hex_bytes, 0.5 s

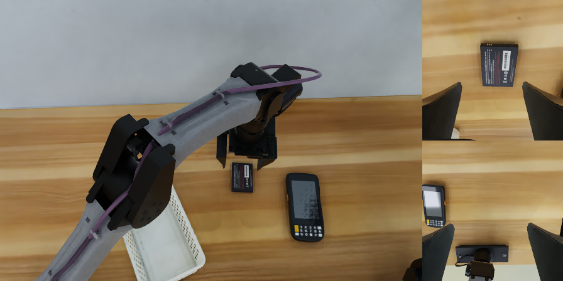R 422 409 372, -3 88 47, 100 0 6, 87. L 89 664 374, -3 98 18, 100 3 -3, 73. Camera 723, 3 84 54, 100 -3 0

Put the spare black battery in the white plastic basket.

8008008008008008000008038018058008008002B0
